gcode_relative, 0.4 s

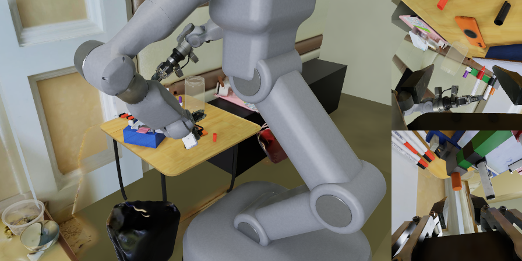R 573 -15 197, 24 72 -65, -95 32 0, 36. L 251 46 140, 54 -72 -43, 56 69 -45, 88. Camera -568 827 713, 62 -62 -48, -70 -71 0

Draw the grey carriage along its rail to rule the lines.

T1 G91 G1 X3.4 Y9.2 Z-20.7 A0.0 B0.0 C0.0 S36.3
T2 G91 G1 X0.0 Y0.0 Z0.0 A0.0 B0.0 C0.0 S87.9
